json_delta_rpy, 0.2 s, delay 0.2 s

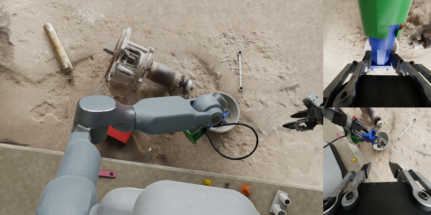R 376 -356 307, -3 50 -87, 74 -58 -36, 54. L 388 -117 154, 14 -19 -97, 69 72 -4, 44. Camera 100 44 1551, 21 3 -98, 14 -99 0

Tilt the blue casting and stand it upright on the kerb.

{"left": {"position": {"x": -2.8, "y": 4.0, "z": 42.1}, "rotation": {"roll": 0.2, "pitch": 0.7, "yaw": 0.7}, "grip": 0.00}}
